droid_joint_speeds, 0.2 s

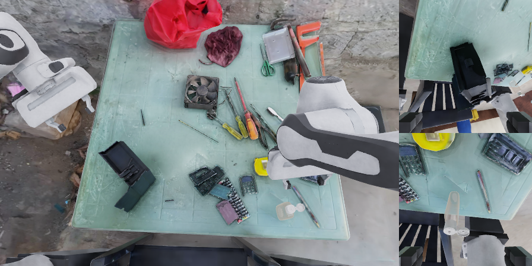R joints 10 -3 10 -149 8 111 52, 274 -308 173, -58 -9 -81, 14 -99 1, 78. L joints 17 14 -19 -124 -30 96 32, 416 305 222, -58 -53 -62, 50 -83 24, 78. Camera 122 -39 860, 38 1 -92, 3 -100 0

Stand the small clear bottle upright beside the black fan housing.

[0.05, 0.27, 0.03, 0.14, 0.05, -0.07, 0.02, 0.00, -0.01, -0.71, 0.02, -0.33, 0.09, 0.35, 0.45, 0.00]
